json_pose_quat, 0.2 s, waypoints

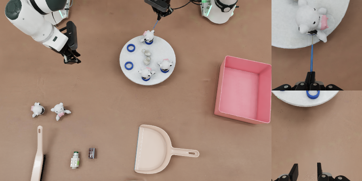R 412 -265 220, 0 31 -95, 98 18 5, 35. L 137 137 165, 9 -7 -99, -58 -82 0, 3. Camera 871 32 1047, -34 -2 -94, 0 100 -2
{"right": {"position": [0.412, -0.265, 0.220], "rotation": [0.102, -0.629, -0.762, -0.121], "gripper": 0.035}, "left": {"position": [0.137, 0.137, 0.165], "rotation": [0.020, 0.952, -0.301, 0.055], "gripper": 0.003}}

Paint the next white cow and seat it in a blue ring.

{"right": {"position": [0.412, -0.264, 0.220], "rotation": [0.102, -0.628, -0.762, -0.121]}, "left": {"position": [0.141, 0.136, 0.164], "rotation": [0.019, 0.952, -0.301, 0.058], "gripper": 0.000}}
